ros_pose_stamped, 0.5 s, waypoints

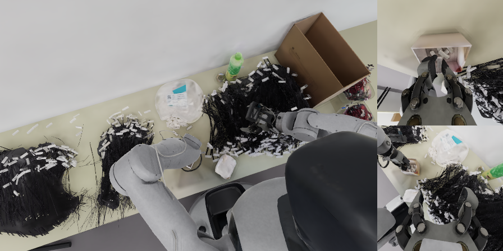R 378 -91 235, 49 59 -65, 77 -64 0, 89. L 324 177 45, 0 0 -100, 66 -75 0, 9. Camera 186 221 1156, 25 -8 -96, -31 -95 0
right_pose: {position: {x: 0.3783, y: -0.0908, z: 0.2347}, orientation: {x: -0.822, y: -0.385, z: -0.380, w: 0.178}}
right_gripper: {position: 0.0888}
left_pose: {position: {x: 0.3236, y: 0.1773, z: 0.0449}, orientation: {x: 0.935, y: 0.355, z: -0.002, w: 0.001}}
left_gripper: {position: 0.0087}

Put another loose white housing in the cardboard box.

right_gripper: {position: 0.0903}
left_pose: {position: {x: 0.3249, y: 0.1775, z: 0.0372}, orientation: {x: 0.935, y: 0.355, z: -0.001, w: 0.000}}
left_gripper: {position: 0.0046}
